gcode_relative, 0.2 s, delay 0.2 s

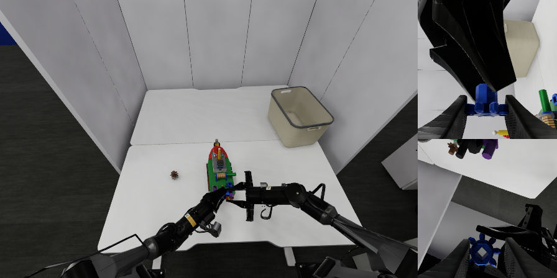R 235 0 280, 25 85 -47, -93 7 -36, 33. L 240 27 281, 64 -77 0, 0 -1 -100, 35. Camera -45 70 929, 65 0 -76, -3 -100 -3

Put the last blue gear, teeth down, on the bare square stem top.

T1 G91 G1 X-0.4 Y0.0 Z0.1 A0.0 B0.0 C0.0 S34.0
T2 G91 G1 X0.0 Y0.0 Z0.0 A0.0 B0.0 C0.0 S0.0
